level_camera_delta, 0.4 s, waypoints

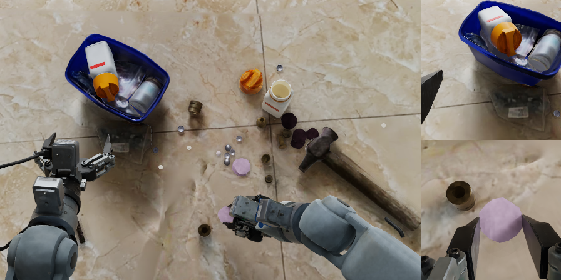R 40 1268 133, -55 82 15, 28 1 96, 36. L -246 1103 271, 4 59 80, 100 0 -5, 101. Camera 1329, 0 97 23, 100 0 0

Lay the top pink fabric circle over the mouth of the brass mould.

R488500476501505500499
